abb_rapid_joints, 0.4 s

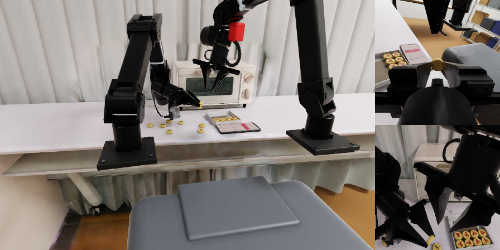R joints 30 105 81 -61 -17 62, 278 -19 160, -11 28 -95, 52 83 18, 22. L joints -16 145 96 -90 61 -50, 282 20 102, -56 -78 -27, -83 51 23, 25. Camera -470 174 352, 91 -14 -40, -15 -99 0
T_ROB_R: MoveAbsJ [30.0,105.5,80.8,-61.0,-17.2,61.6], vmax, fine, tool0;
T_ROB_R: g_MoveTo 22.3;
T_ROB_L: MoveAbsJ [-15.7,145.0,96.1,-89.9,61.3,-49.6], vmax, fine, tool0;
T_ROB_L: g_MoveTo 24.7;

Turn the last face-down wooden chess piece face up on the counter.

T_ROB_R: g_MoveTo 23.1;
T_ROB_L: MoveAbsJ [-17.5,145.6,93.9,-91.6,68.9,-47.0], vmax, fine, tool0;
T_ROB_L: g_MoveTo 14.2;
